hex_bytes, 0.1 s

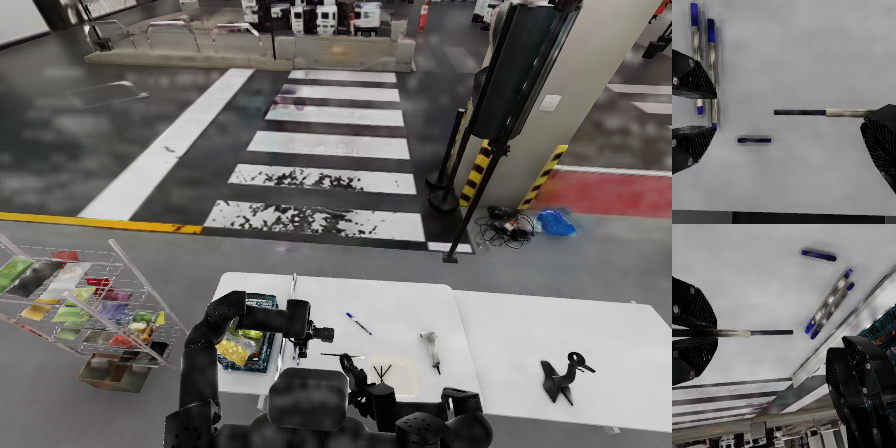R 39 1271 432, -40 45 80, 4 -86 50, 8. L -128 1255 459, 0 100 -1, -8 -1 -100, 25. Camera 1377, 0 72 70, 100 -1 0

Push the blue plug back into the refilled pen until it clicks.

7F18097FD7F97EDA02FFF73C84D83480A7F47FBBB8
